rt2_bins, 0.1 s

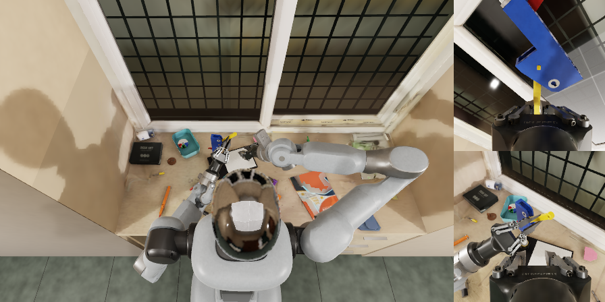R 420 -21 338, 49 41 -77, 64 -77 0, 33. L 509 37 299, 82 -43 39, 10 76 64, 12. Camera -151 26 1309, 50 2 -86, 0 -100 -2

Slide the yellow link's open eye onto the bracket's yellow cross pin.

0 128 128 128 128 128 128 171 128 128 127 128 128 128 255
